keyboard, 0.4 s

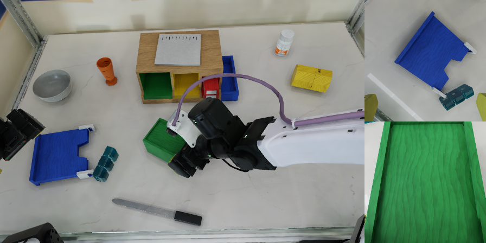R -25 575 289, -57 75 33, 52 1 86, 79. L -355 441 226, -15 91 39, 65 -20 73, 92. Camera 619, -4 84 54, 100 5 0

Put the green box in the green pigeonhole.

R> a21 r15 w11 i1 e17 x41
